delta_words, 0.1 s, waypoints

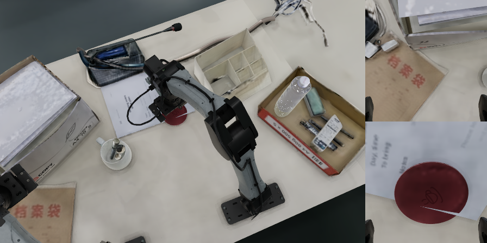R -34 1022 389, 0 100 -2, 78 2 63, 97. L -416 775 90, -27 90 33, 76 -1 65, 95. Camera 1082, 0 95 32, 100 0 0

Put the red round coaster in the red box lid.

R right 5 down 1 away 5 cw 1 open 1 L right 0 tipaway 0 open 1
